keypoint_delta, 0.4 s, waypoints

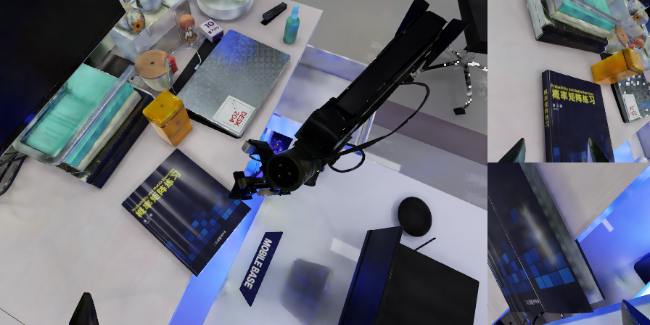R 9 537 120, -63 75 -19, 72 66 22, 87. L -257 430 -86, -23 44 87, 53 -70 49, 41. Camera 823, 0 94 35, 100 0 0

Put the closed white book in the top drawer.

R450552481498499504499499501 L500500500498503498502496502
